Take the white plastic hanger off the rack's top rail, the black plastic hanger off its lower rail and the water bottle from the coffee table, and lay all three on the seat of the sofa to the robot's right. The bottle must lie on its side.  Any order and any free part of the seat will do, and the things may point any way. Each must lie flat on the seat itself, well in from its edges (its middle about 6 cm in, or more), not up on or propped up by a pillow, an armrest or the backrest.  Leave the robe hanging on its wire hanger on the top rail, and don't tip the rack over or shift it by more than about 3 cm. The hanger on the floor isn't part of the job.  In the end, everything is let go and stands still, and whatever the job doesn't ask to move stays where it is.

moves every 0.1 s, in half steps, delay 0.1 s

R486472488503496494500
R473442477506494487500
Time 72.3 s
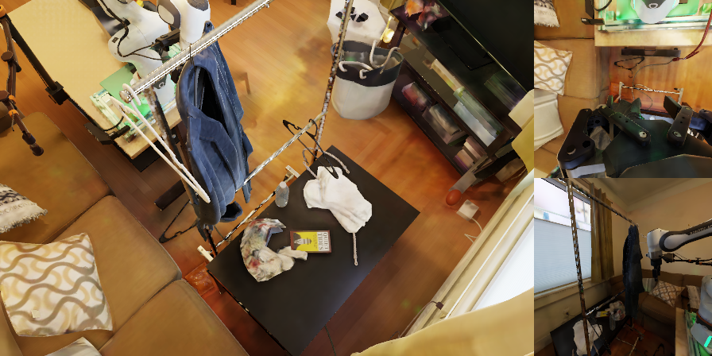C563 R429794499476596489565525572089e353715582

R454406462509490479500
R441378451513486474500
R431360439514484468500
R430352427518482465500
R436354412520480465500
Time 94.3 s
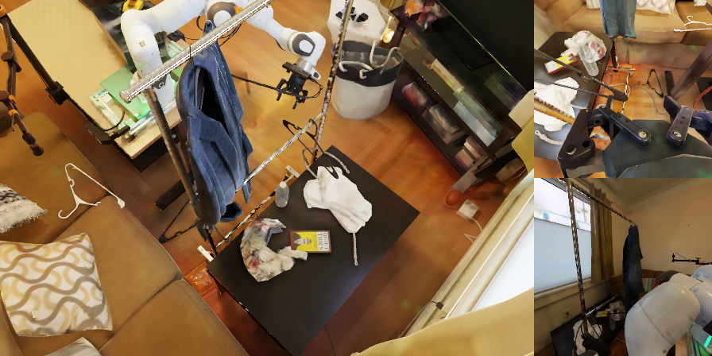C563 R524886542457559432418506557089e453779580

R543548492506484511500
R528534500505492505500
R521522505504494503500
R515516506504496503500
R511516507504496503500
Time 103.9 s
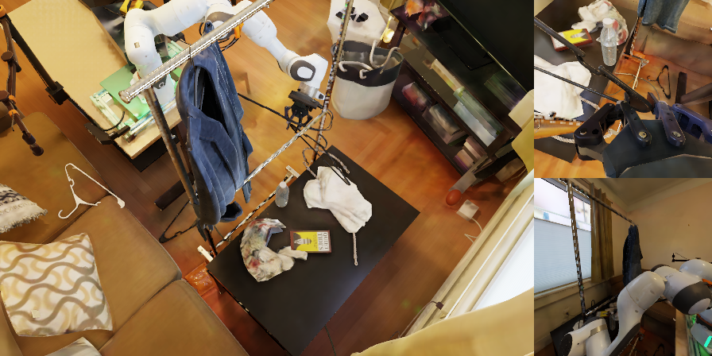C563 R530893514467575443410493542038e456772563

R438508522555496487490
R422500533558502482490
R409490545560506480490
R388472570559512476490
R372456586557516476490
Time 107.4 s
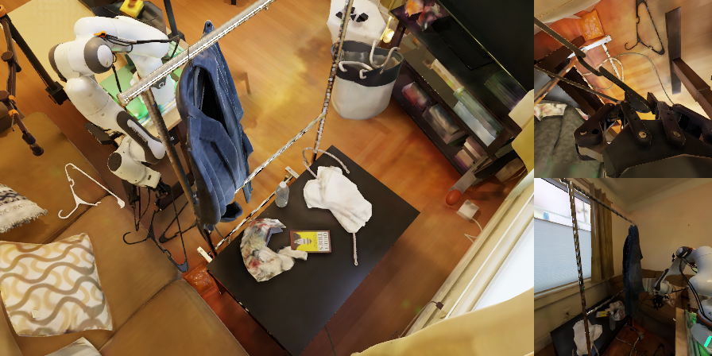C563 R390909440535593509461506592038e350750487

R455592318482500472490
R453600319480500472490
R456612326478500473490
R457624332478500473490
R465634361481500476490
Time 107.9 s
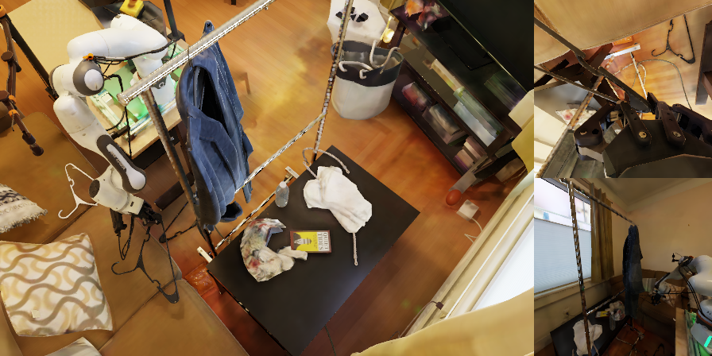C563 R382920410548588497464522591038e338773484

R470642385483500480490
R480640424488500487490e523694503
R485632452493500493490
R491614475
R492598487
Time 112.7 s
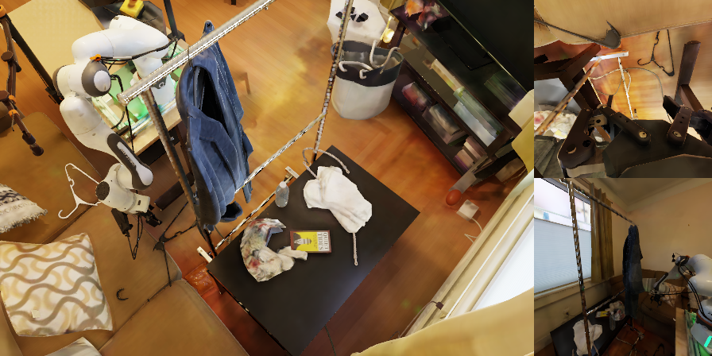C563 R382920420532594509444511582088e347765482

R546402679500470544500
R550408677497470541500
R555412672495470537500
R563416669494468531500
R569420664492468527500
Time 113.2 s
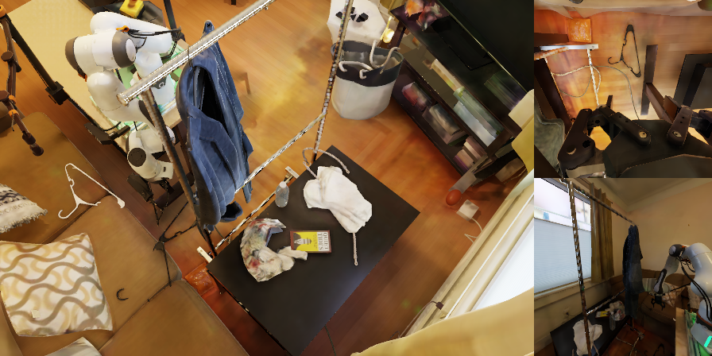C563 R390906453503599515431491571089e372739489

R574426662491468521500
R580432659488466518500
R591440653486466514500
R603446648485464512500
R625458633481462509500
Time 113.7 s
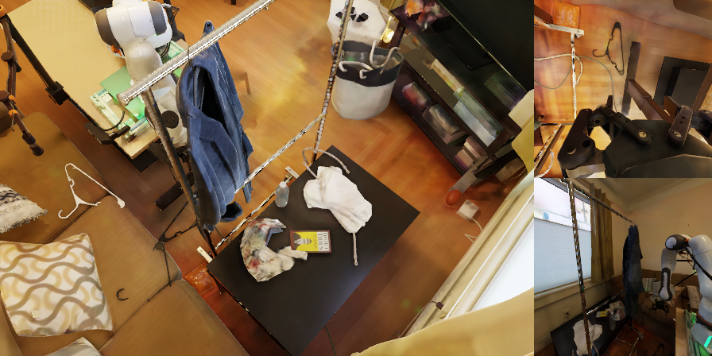C563 R402895484485598510421482559089e398725507

R643468618479460507500
R663484587474458505500
R680496565471456506500
R696508532464454505500
R704518505460456505500e610552628
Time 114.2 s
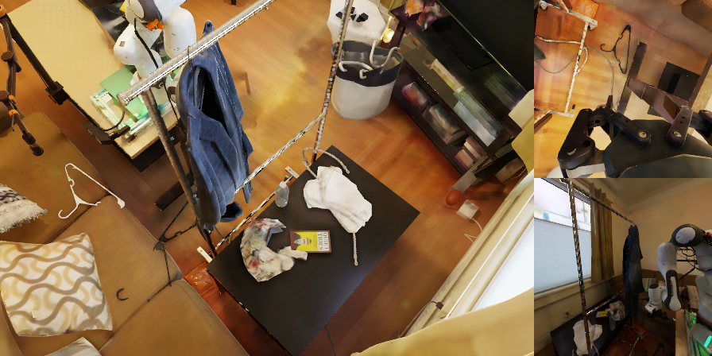C563 R426890504480598494411484543089e419722533

R702532475454458506500e615576618
R699542449452460506500
R694552427448462505500
R696558423446460505500
R697564421444460505500
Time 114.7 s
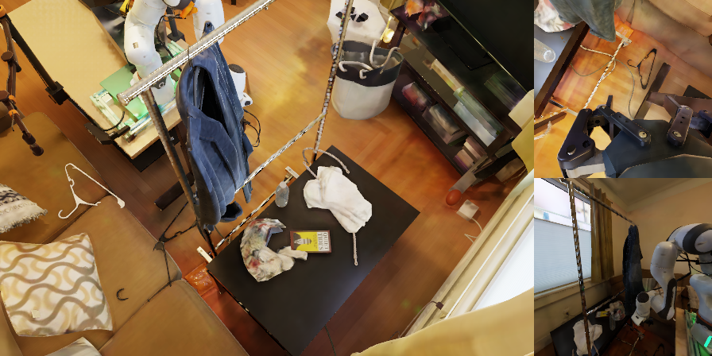C563 R460891503484592466404493527089e434730555

R697568419442460504500
R696574413442460502500
R694578409442460502500
R687584402444460502500
R680590401446460501500
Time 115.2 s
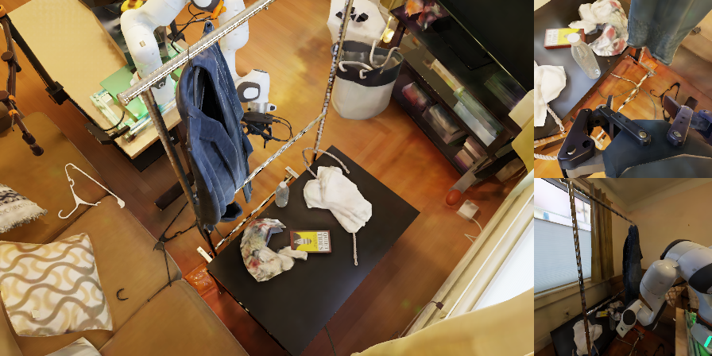C563 R491897489493577436401500511089e448754572

R660594402452464502500
R640596404458466502500e538702481
R616596414466472503500e527676462
R596594420474476503500
R567580447484482504500
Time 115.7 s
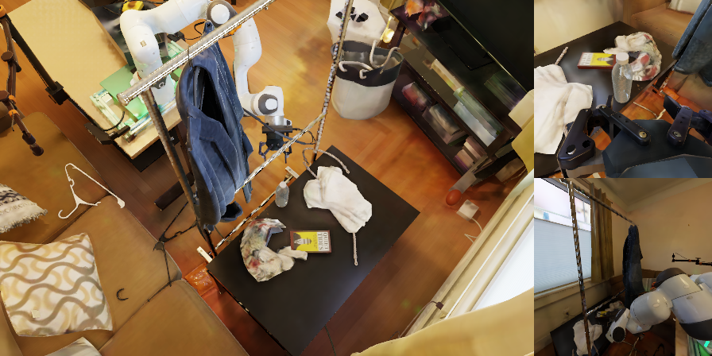C563 R514905471504558419400502496089e455782576

R547566474490486503500
R529552494495488505500
R521544507497490504500
R516540512499490504500
R512538511499492504500
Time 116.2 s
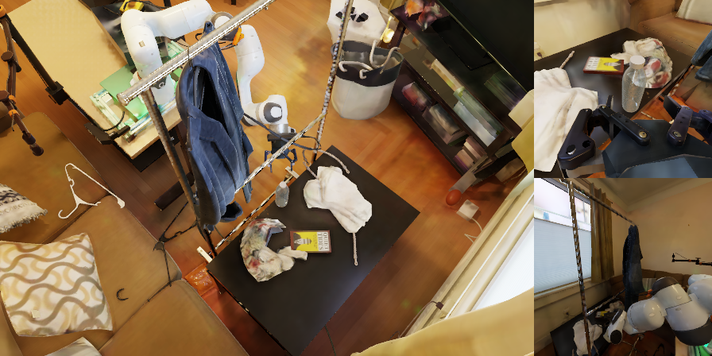C563 R520910465508553416400501492089e456792571

R505536509501494504500
R503530508
R503518504
R502506500
hold
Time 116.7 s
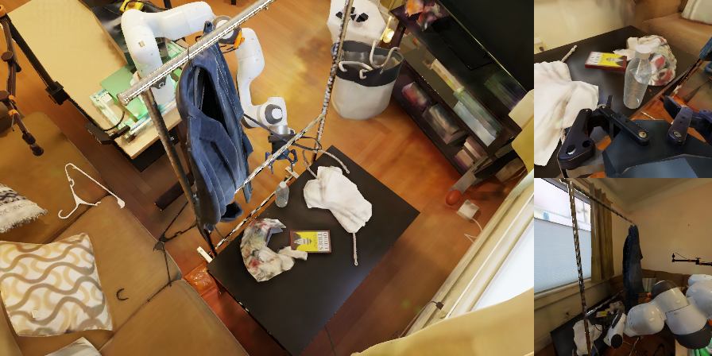C563 R521915466510553416401499488089e456796571

R500496500
R498496502
R497496504
R497496504
R497496504
R497496504
R497496504
R496496503
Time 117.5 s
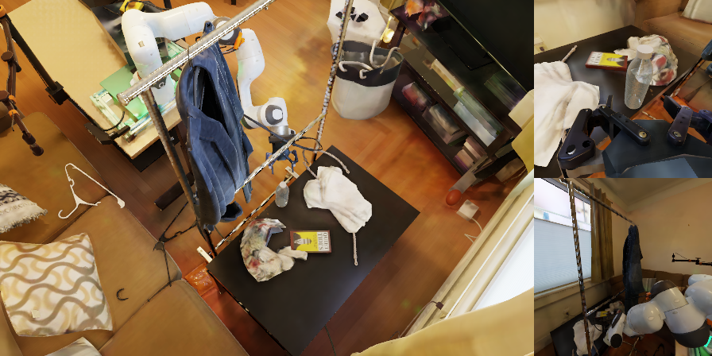C563 R521915466510553416401500488089e457796570

R494496501
R494498501
R494498499
R496498501
hold
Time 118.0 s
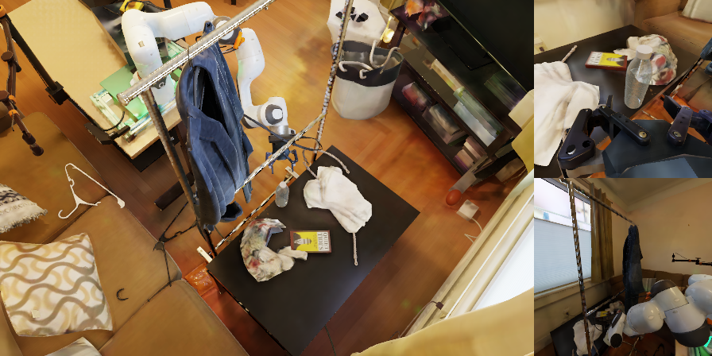C563 R521915466509554416401500489089e457795570

hold
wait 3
R499516476
R496532452
R496548428
R502564411
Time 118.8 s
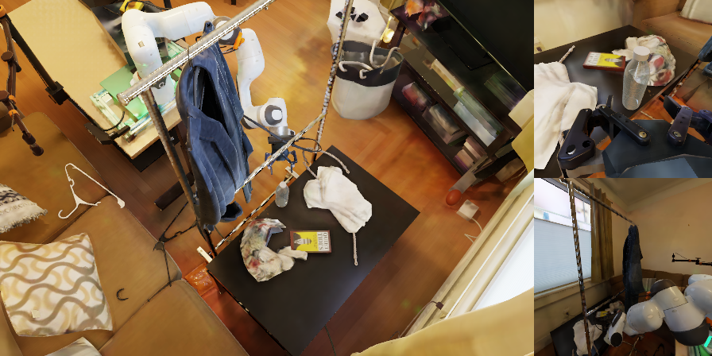C563 R519915464508554416400499490089e457795568

R512560428
R521564433500494498500e497562416
R530566437502492498500e492562410
R532562441501494496500
R528558440499496494500
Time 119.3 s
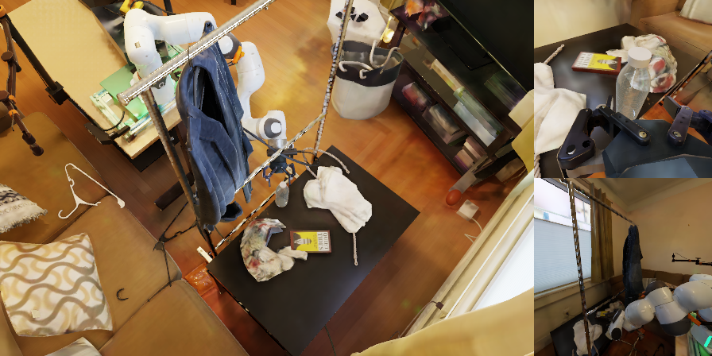C563 R518922451506554416400497491089e457801557

R525548458499496494460
R519542479497494496460e488544459
R518536496498494498460
R516528502499496496460
R514524502499498496460
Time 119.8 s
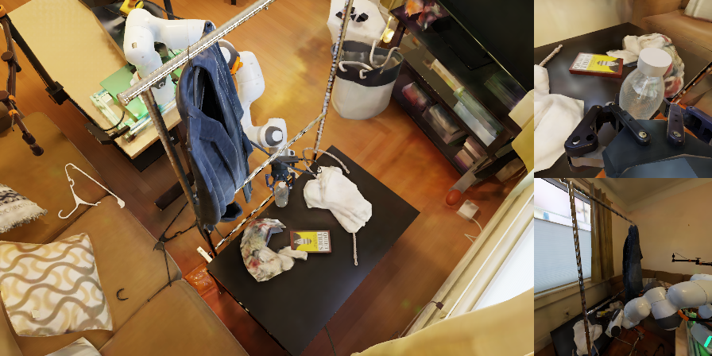C563 R520925444507554416401498490064e456805548

R510524501499498494460
R508524501501498496460
R506524501501498496460
R504524501
R503524504
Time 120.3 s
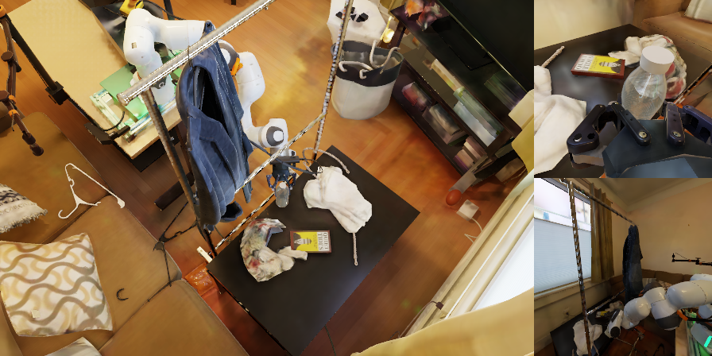C563 R521925444508553415401498490060e456806547

R501522504
R501522504
R497500523
R495478541
R494456557
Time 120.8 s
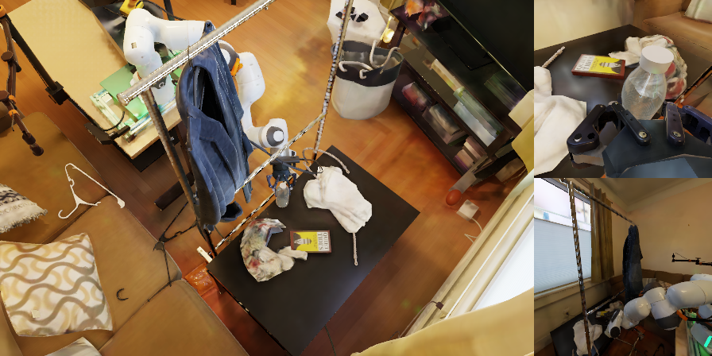C563 R521925444508552415401499489060e456806548

R490434572
R485434556
R482440535e510432543
R478456515e507446523
R474468501
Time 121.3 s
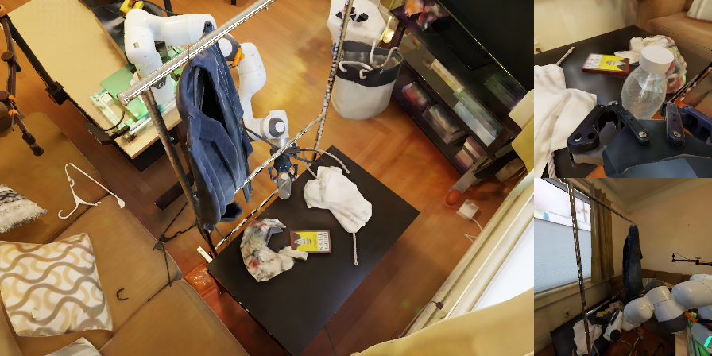C563 R524920453511552416401500487060e457801555

R474476500
R478480503
R482484504
R484488504
R486494504
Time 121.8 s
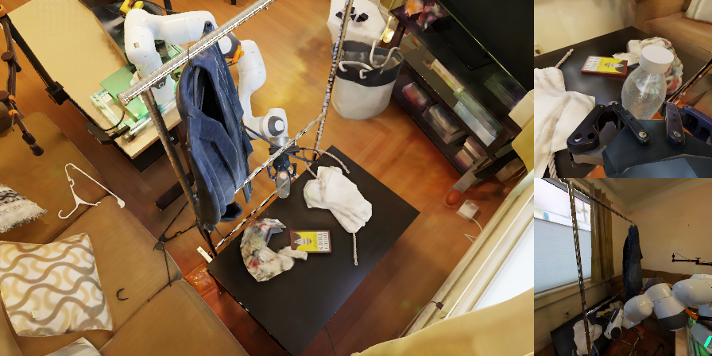C563 R522917453510553416401500488060e458797556

R490498503
R496502501
hold
R504502497
R503502496
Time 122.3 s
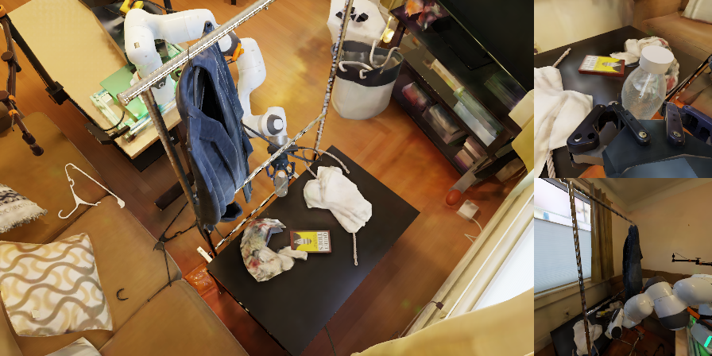C563 R520917454509554416401500489060e458794557

R505502495
R505502495
R505502495
R505502495
R505502495
R505502495
R474494516506508499490
R442488536514518498490
R405480561522528497490
R378470585530536496490
R354458602536542495490
R338448617538544495490
R325442622540548495490
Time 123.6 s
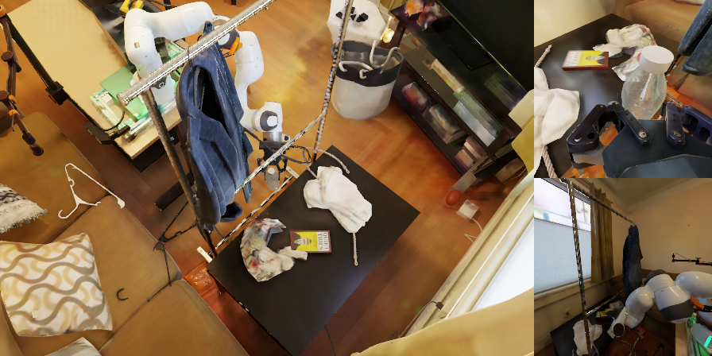C563 R506915461498563422400503504060e458783558

R315440626542548494490e456314486
R311438626542550494490e443316469
R309438625544550494490
R310434618543550492490
R312430614543550492490
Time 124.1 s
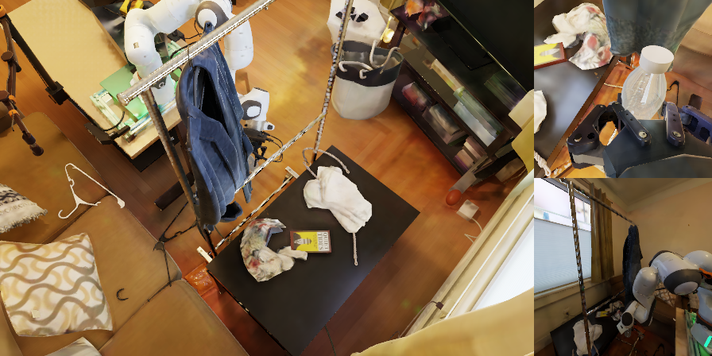C563 R478908478481578440405502532060e452758556

R313428608543550490490
R314428606543552490490
R315424594541552488490
R315422583541552486490
R317420563538554485490
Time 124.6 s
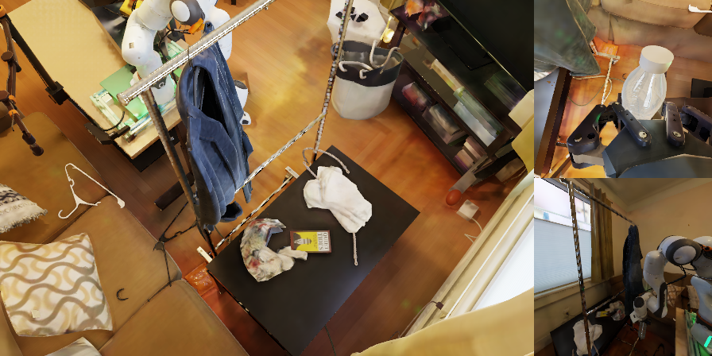C563 R446899491471589466420497560060e438736543

R319420549538554483490
R325424522534556481490
R333430500529558478490
R347442470521558479490
R358452449517558479490
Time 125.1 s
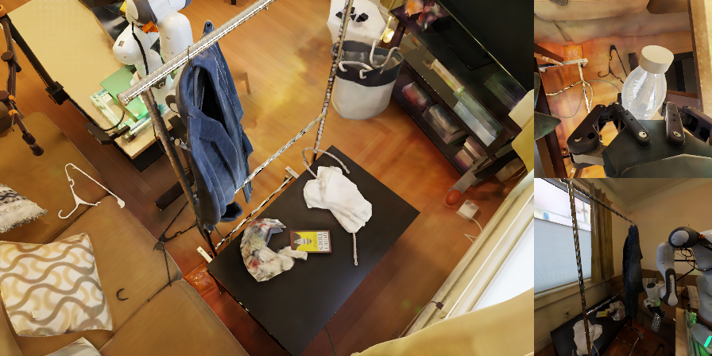C563 R412889491470595495447488584060e414721526

R373466426511556480490
R381478411510554483490
R389492396508552483490
R397504383506550483490
R403520376505548479490
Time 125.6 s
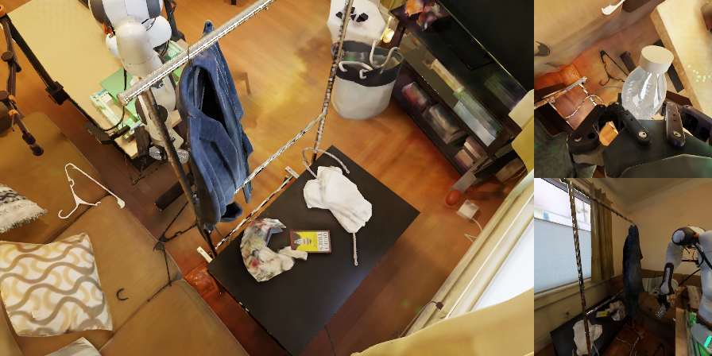C563 R387884473484598508482489598060e391718515

R406538371503546477490e407552410
R410558373503544475490
R412574371500544472490
R418588372498544470490
R424596371493544467490
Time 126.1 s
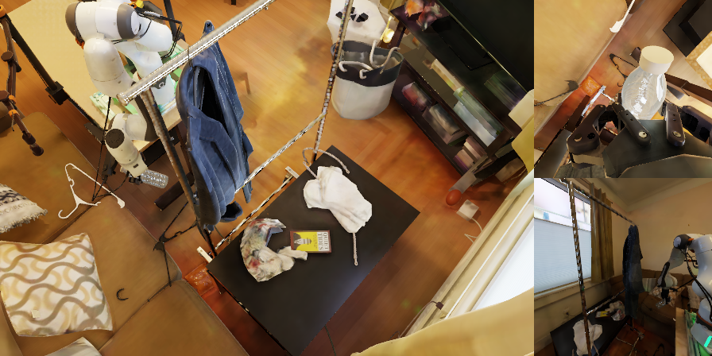C563 R366888448500600508512492599060e372725502

R428604370489542465490
R430610370487542463490
R430618372483542464490
R432624372479544462490
R435630374475544463490
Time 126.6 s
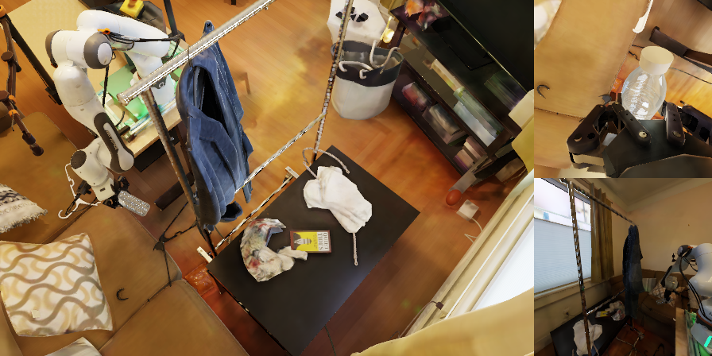C563 R347903426519598496540496592060e348745492

R433636374471544464490
R433642380469544466490
R434646388467546468490
R447644406470540472490
R461640422473532477490
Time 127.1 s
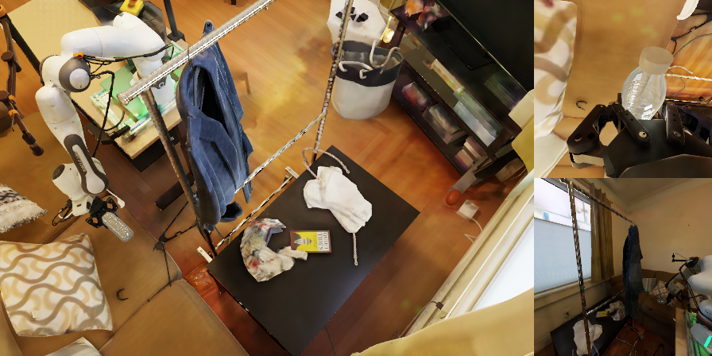C563 R331923408534590473563499577060e326773492

R484626444482520484490
R502614457487512492490
R520594467491504495490
R531576474
R530552480
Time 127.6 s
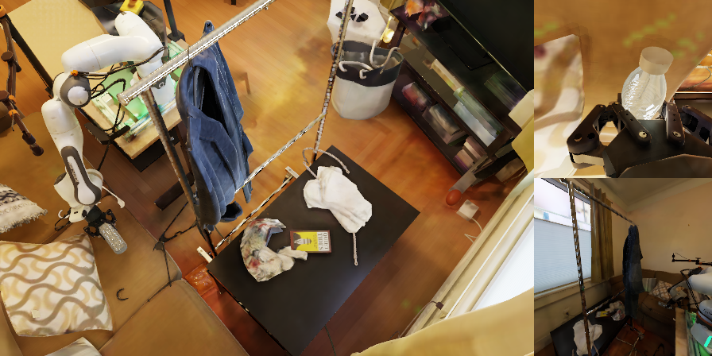C563 R324942402536585461573501569060e320798496

R528534484
R528522486
R529514488
R531512492500494500490
R530512496
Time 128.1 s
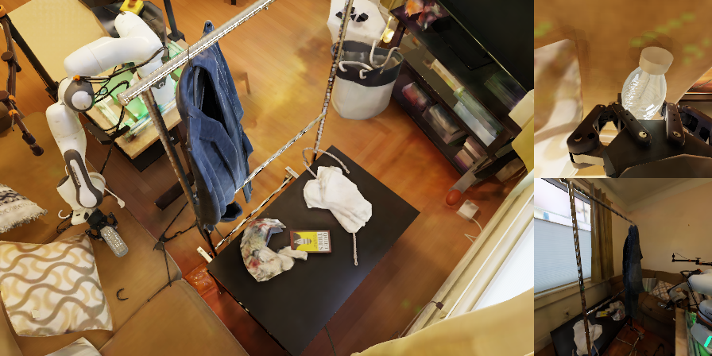C563 R325946400536584459573502568060e322803496

R522510499
R508506501
R497504504
R493500505
R493500505
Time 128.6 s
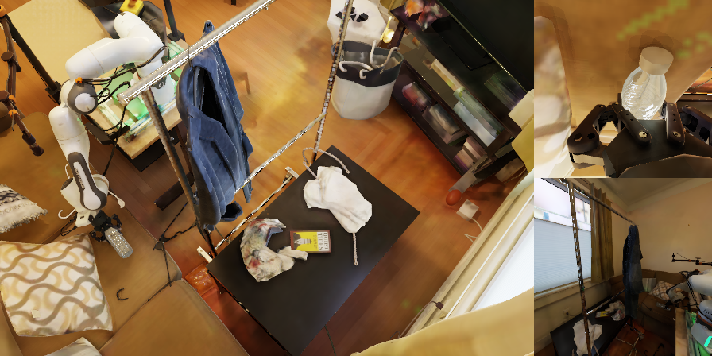C563 R328947399537584460572502570060e324805494

R499498504
hold
R502498502
R502496502
hold
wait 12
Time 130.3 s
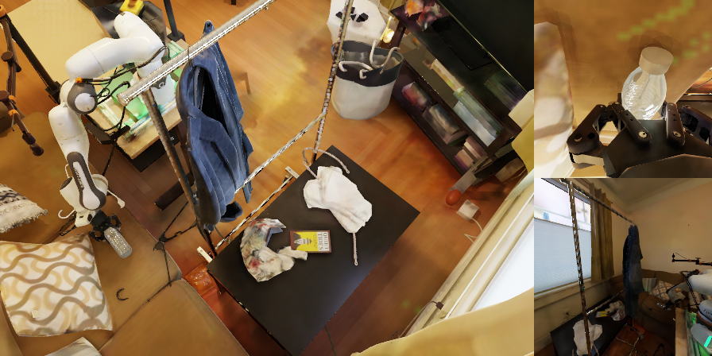C563 R328947399537584460571502570060e323804494

hold
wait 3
R498506500
R498512500
R498516500
R500520500
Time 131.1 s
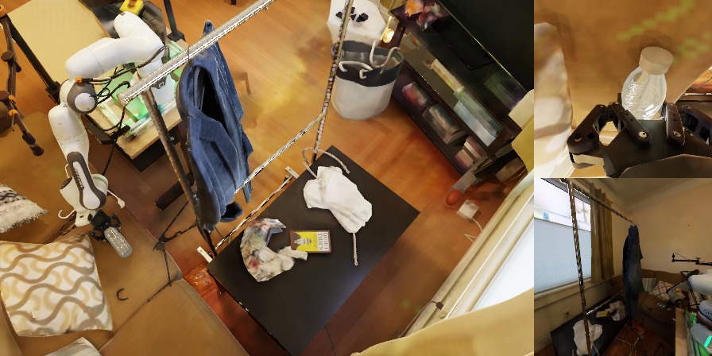C563 R328947400537584461571501570060e323804494

R500524498
R501528496
R501532494
R499534492
R496536488e525538491
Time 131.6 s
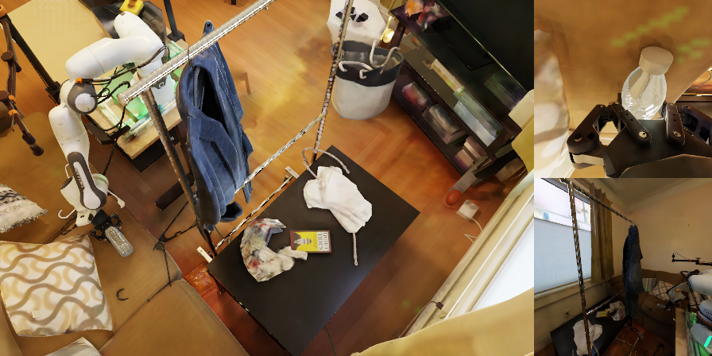C563 R328949401537584461571500570060e323805494

R496536486e529538488
R496536484
R498538484
R498542488
R500500500500500500490
